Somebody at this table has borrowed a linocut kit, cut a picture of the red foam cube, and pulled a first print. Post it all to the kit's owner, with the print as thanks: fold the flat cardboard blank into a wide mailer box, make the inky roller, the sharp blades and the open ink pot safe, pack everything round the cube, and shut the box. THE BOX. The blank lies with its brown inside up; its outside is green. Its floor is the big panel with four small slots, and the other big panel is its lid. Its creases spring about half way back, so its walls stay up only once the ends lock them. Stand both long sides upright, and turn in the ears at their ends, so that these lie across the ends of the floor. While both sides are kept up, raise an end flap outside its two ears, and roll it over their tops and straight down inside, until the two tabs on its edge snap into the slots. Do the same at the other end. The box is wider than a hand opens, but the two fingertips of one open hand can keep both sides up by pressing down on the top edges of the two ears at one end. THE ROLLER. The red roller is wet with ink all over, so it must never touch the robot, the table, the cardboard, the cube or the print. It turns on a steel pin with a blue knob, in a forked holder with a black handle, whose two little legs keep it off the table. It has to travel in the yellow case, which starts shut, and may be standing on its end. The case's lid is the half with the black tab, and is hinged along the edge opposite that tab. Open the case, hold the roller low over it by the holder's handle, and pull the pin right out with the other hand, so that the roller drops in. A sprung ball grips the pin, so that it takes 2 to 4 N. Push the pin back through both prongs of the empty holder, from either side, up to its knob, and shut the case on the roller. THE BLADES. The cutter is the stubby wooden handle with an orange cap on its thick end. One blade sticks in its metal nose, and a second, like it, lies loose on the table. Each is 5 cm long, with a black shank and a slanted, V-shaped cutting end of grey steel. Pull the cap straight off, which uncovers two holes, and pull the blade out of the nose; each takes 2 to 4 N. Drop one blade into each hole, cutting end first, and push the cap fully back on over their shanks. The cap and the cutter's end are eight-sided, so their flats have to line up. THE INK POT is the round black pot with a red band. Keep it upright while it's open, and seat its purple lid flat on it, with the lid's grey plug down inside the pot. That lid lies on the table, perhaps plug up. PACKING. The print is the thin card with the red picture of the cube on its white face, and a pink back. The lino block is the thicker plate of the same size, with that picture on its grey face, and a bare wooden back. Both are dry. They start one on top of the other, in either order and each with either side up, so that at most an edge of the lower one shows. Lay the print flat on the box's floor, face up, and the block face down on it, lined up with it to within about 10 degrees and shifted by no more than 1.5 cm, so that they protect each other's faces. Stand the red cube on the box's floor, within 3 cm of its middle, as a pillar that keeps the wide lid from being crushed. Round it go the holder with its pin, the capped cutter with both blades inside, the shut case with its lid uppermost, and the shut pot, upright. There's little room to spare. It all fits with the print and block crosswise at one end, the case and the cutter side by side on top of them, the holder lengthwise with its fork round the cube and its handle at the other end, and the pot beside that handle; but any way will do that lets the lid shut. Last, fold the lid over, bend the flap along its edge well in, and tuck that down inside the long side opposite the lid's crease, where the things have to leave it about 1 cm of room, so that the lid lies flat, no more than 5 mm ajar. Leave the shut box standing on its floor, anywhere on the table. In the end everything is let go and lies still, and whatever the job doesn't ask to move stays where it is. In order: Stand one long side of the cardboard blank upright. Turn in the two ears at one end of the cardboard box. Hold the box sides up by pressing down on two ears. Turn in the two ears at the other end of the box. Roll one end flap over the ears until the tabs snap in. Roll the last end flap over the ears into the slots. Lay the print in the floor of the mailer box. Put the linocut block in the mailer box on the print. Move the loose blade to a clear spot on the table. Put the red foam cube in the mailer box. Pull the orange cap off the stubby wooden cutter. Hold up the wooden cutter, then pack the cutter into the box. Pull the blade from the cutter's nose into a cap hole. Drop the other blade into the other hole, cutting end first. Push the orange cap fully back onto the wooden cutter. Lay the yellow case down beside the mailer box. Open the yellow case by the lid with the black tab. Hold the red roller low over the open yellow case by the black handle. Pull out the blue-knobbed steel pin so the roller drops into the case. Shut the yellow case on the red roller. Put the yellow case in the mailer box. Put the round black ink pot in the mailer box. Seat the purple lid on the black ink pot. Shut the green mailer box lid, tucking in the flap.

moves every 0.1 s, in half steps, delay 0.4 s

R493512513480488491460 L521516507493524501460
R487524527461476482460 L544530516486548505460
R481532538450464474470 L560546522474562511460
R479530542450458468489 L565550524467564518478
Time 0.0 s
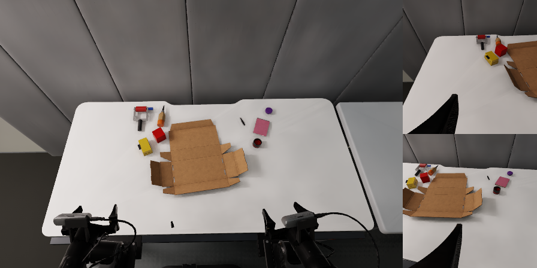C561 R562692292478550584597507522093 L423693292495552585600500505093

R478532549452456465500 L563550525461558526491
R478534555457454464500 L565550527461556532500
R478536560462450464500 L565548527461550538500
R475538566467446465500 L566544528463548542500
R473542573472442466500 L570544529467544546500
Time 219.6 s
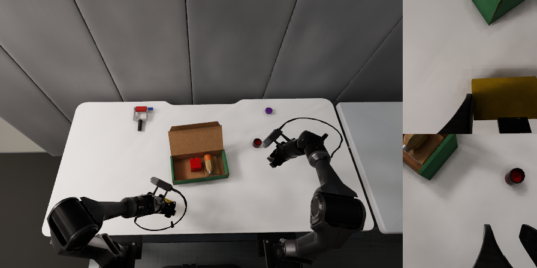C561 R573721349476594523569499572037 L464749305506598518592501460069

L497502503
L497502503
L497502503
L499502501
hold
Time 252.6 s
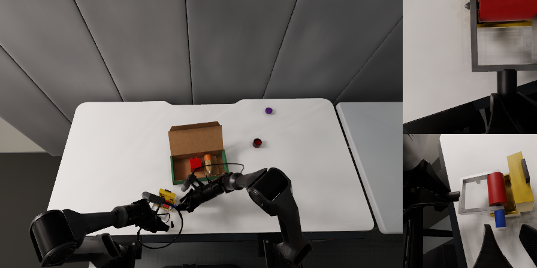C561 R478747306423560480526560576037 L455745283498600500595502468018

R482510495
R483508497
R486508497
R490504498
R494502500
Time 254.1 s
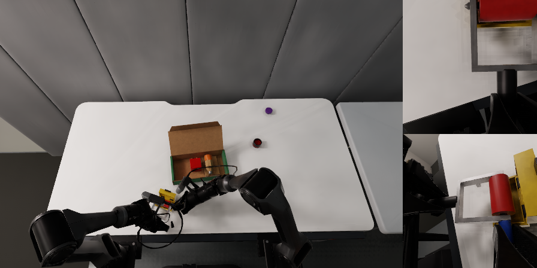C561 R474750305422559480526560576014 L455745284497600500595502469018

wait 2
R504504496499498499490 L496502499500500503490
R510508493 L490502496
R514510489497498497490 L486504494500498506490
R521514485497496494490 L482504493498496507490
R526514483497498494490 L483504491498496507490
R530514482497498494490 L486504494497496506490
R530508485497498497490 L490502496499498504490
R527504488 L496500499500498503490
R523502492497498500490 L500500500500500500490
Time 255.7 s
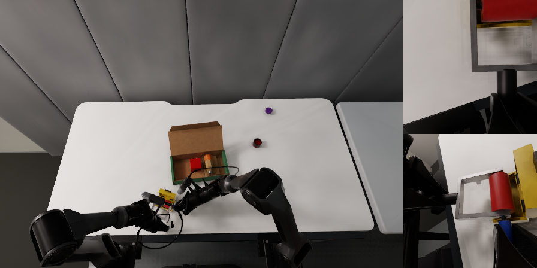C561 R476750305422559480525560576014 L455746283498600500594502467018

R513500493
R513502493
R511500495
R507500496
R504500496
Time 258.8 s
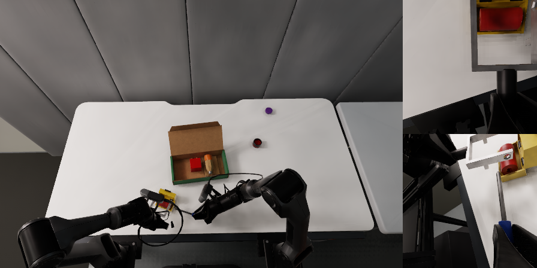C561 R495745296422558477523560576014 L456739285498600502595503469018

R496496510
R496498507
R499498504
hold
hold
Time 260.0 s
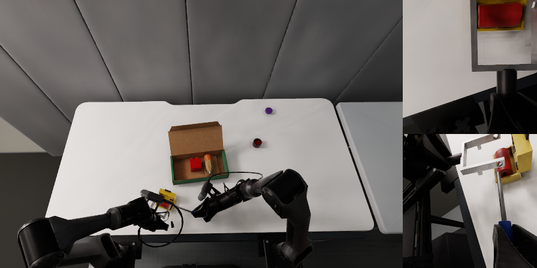C561 R494744299422559480525559576014 L455739284498600501595502468018

R492502497
R494498503
R496502507 L504500501
R496506510 L504500501
R493508504 L504500501
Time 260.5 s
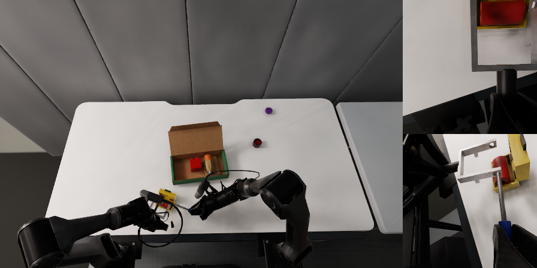C561 R491744300422559481527559576014 L455739283496600500595504468018

R492510500 L504500501
R486504503 L506500503
R480498505 L506500503
R483498508 L504500501
R489500505
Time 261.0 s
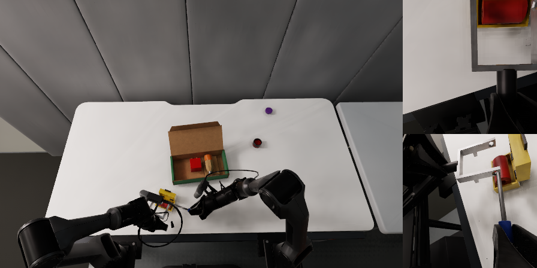C561 R491745300422560480526559576014 L454739283496600500595504469018

R493500504
R494500503
R496500504
R496500504
R496500504
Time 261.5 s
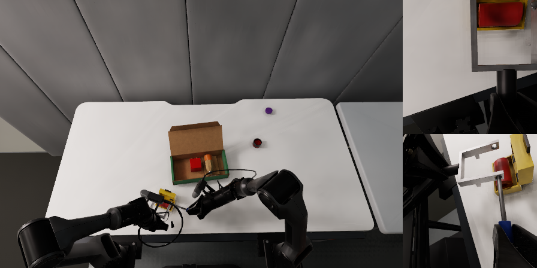C561 R489744300422560480526559576014 L455739284497600501595503468018

R497500503
hold
hold
hold
R477500508
R456500515
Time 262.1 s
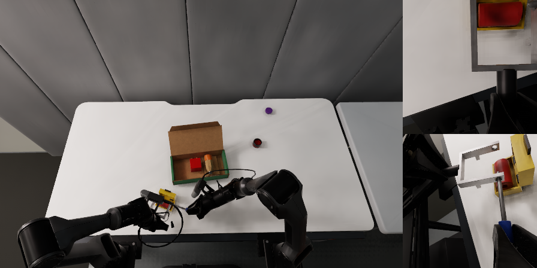C561 R488744300422559480526559576014 L455739284497600501595503468018

R442498523
R440498524
R446500522
R449500519
R464494518501498501490 L506498503500502497490
R477488517503500503490 L517496506502504493490
R481484521501502504490 L525494509504508490490
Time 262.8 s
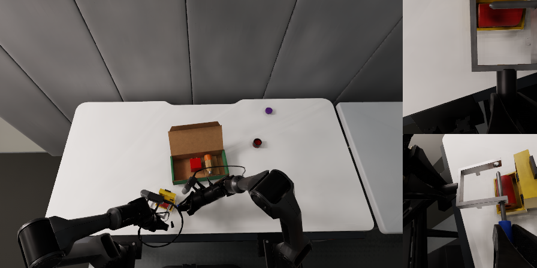C561 R477744304421559481526560575014 L455739284497600501595503468018

R481480524501500507490 L532492510506510486490
R481480521501506510490 L532492510506510486490
R484480518503512511490 L532492510506512486490
R484480515501514507490 L532492510506514486490
R488480511499514501490 L528494509506508489490
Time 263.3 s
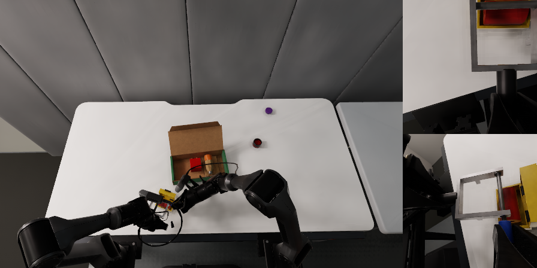C561 R474745305422559478523559577014 L454739284496600500596504472018

R490478515500508497490 L531494509504506487490
R491478520497502494490 L532494510506506486490
R494484517499502499490 L528494509506504489490
R496488513499504504490 L522496509504506490490
R498494507499506504490 L514498506503506494490
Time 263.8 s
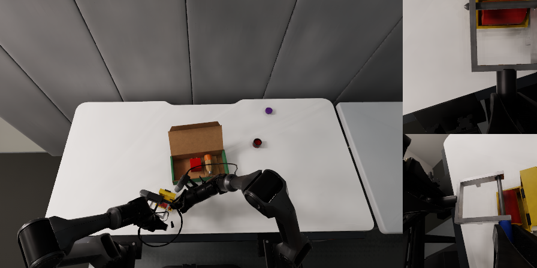C561 R473744305422559480525559577014 L454739284496600500595504469018

R503498503 L508500503501506496490
R503498506 L510500504501504496490
R501496507 L510500504503504494490
R501496507 L510500504
R501496507 L510500504
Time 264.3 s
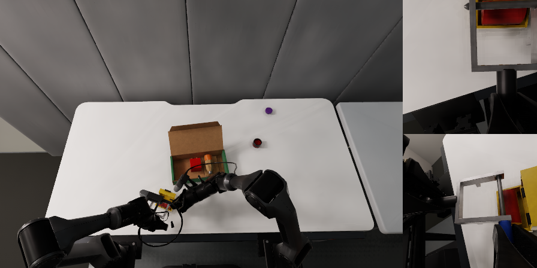C561 R473744305422559479525560576014 L455739283496600500595504469018

R501496507 L511500503
R501496507 L510500504
R500496506 L510500504
R500496506 L510498504
R498496507 L510498504
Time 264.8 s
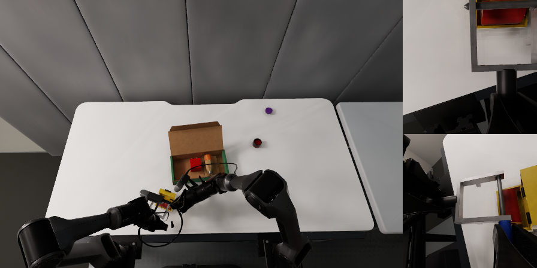C561 R473744305422559480525560576014 L455739283496600500595504468018

R498496507 L508498503
R497496506 L508498503
R497496506 L507498502
R499496504 L507498502
R499496504 L507498502
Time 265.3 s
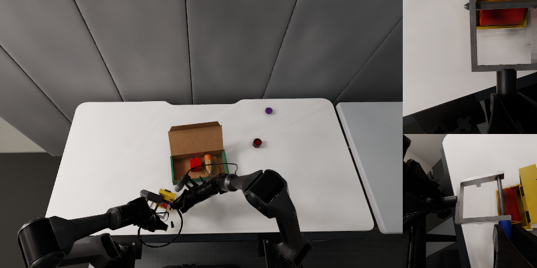C561 R474744306421558480525560576016 L455739284497600500595503468018

R499496504 L507498502
R497496503 L507498502
R497496503 L507498502
R497496503 L507498502
R497496503 L507498502
R497496503 L507498502
R497496503 L506498503
R497496503501500499516 L507498502
R497496503501500499516 L507498502
R497498503501500499512 L504498501
R503506492 L496498501
R507512485501494496500 L489500500497494506490
R507512485501494496500 L485502495497494508490
R509512486501494496500 L485502495497494508490
R545490504509510492500 L486502497498494507490
R583468520517526486500 L489502497497496506490
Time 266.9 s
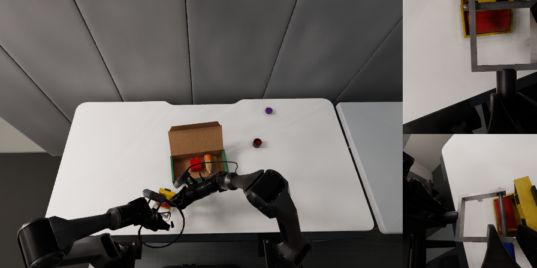C561 R472742308420557483527561575029 L458739284502600502594499465018

R607462547523540483528 L493502498
R610460577524552485528 L496500501
R610468591524556485515 L499472501514514483490
R613472594523556483500 L503442503527526465490
R613474594522554482500 L508424523533534462490
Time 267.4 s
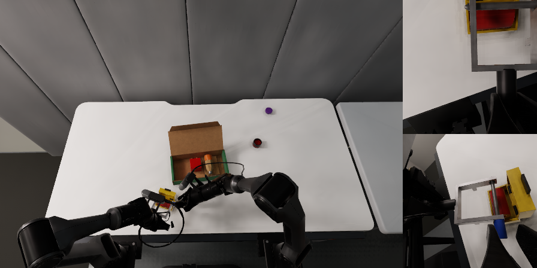C561 R485738311423564498541551576048 L457739284500600501595501468018

R614474592519554482500 L512422541532534469490
R614476592516554482500 L526446575517532492490
R616478591513554482500 L544464605506534506490
R617488590509554480500 L552482622501538513490
R619498588503554480500 L552494625498542513490
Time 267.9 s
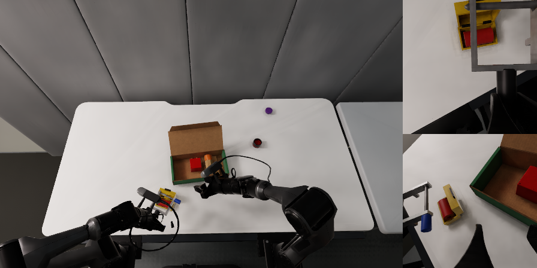C561 R505732328437570533570533564056 L457729288517597515588491454018

R617508590499552479500 L550498624503548509490
R616514594495552480500 L549496625506550503490
R616524591489552480500 L549496625510554499490
R616530588486552480500 L552496625513556499490
R616532585483552483500 L550502624514560497490
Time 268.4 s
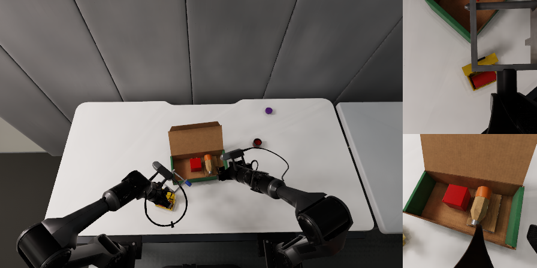C561 R531730347468576557593516532056 L467725315514598512571498430018

R616532585483550486500 L550508624517560497490
R605530577485546490500 L537538587507558499490
R595526567485540493500 L523564550497554503490
R570520549489530497500 L512564521493540504490
R550514535493522498500 L511548509494530503490
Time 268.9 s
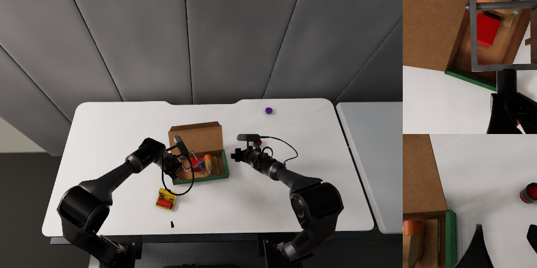C561 R552736363496583556600505499056 L475726339519597513542504409018

R528508520496514499500 L507520504497516500490
R514504512497508500500 L507504504500508497490
R507502507 L506496503
R506502506 L504494501
R506502506 L504494501
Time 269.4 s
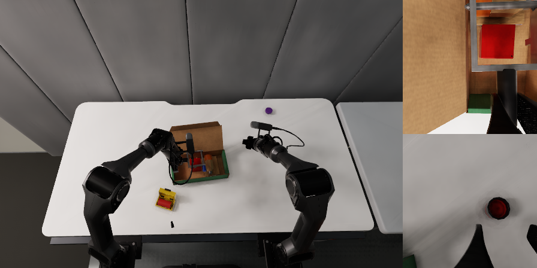C561 R566739372511587549598500479056 L476738347518598505516502401018

R506502506 L506494500
R503502506 L504496501
L503496500
L501496501
hold
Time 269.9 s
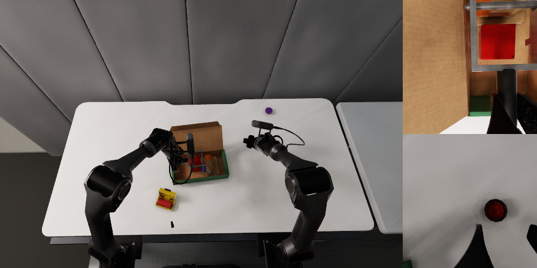C561 R566740372511587548597500477056 L477738347519598505515502401018

hold
L500520500
L499540501500498500490
L499540499
L496548496
L496546496
L496546496
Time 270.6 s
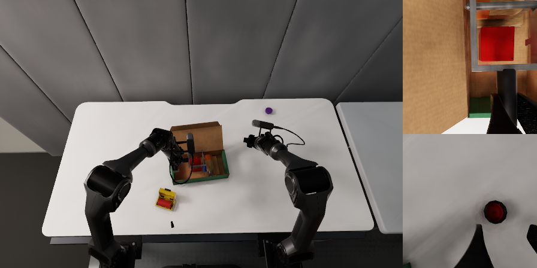C561 R567740373511587548597500477056 L477738347520598505515502401018

L496542496497500503490
L497536494
L497532494
L496530496
L496530496
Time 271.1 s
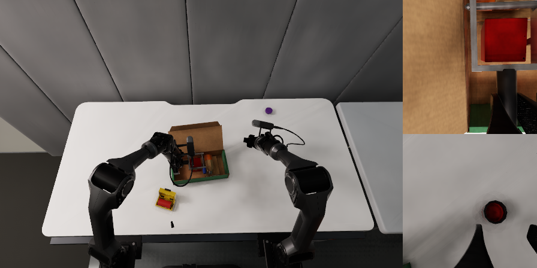C561 R567740373511587548597500477056 L477745347520598505515501401018

L496528493
L496526493
L496522493
L497518494
L497514494
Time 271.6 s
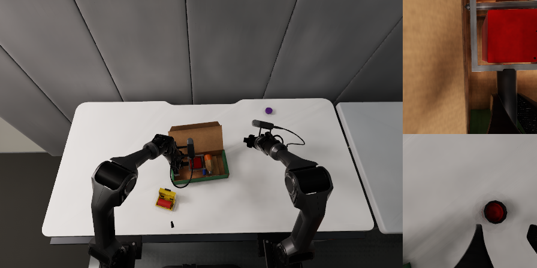C561 R567740373511587548597500477057 L477750347520598504515501401018

L496512493
L497512494
L497512494
L497510494
L499508496
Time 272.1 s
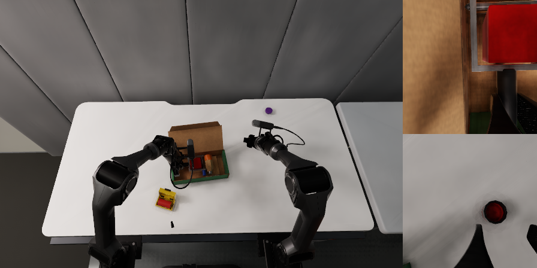C561 R567740373511587548597500477057 L477751347519598504515501401018

L499504499
hold
hold
hold
L500500500499500499514
L500500500499500499508
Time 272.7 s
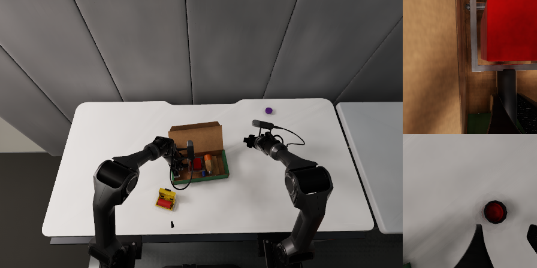C561 R567740373511587548597500477057 L476752346519598504515501401018

L500500500500500500505
hold
hold
hold
hold
L499472499494478500500
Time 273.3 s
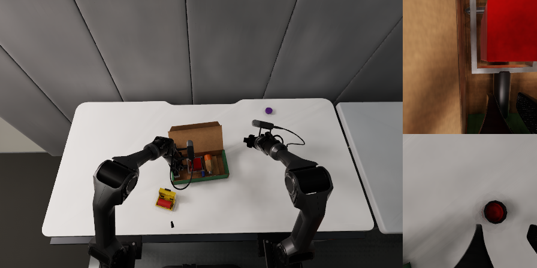C561 R567740373511587548597500477057 L477752346520598503516500401026

L499442499492454500500
L495424489486438503540
L493418476483432503540
L485440453476434509540
L480462436471436514527
L474482425467438521514
L472496419466440525500
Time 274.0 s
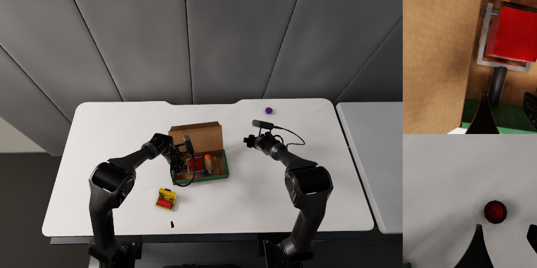C561 R567740373511587548597500477057 L476743345517598504543496410060

L469502416467442529500
L469504416468442533500
L467504417472444538500
L467502417474444542500
L475500443483462531500
